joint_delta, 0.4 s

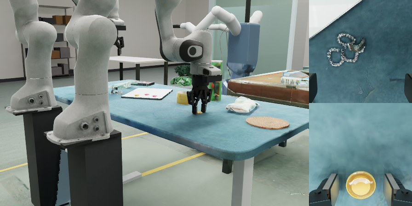R joints -6 20 -1 -140 2 160 38, 479 -310 17, 0 1 -100, -100 3 0, 45. L joints 6 -17 0 -146 0 130 52, 422 290 227, 0 0 -100, -100 3 0, 85. Camera -483 -1158 326, 63 75 -22, 77 -64 0

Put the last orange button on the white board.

R500494500498500497501460 L500500500500500500500501
